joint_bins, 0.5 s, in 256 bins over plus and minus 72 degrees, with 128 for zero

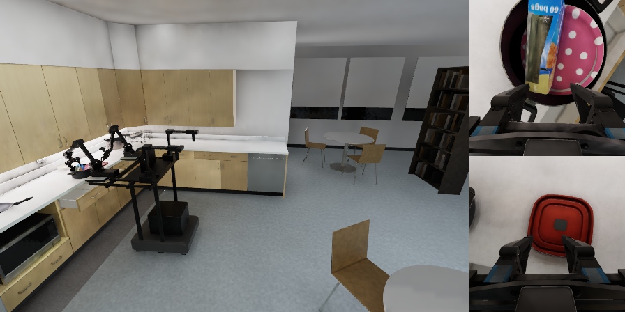R joints -18 34 32 -55 -26 30, 452 -374 69, 66 13 -74, 17 -98 -1, 54. L joints -22 43 -19 -28 59 46, 474 23 139, -4 -43 -90, -79 -54 29, 75. Camera -1610 2239 1136, 10 -94 -33, -99 -11 0

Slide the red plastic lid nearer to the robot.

126 132 121 123 125 132 184 128 138 110 127 138 131 255
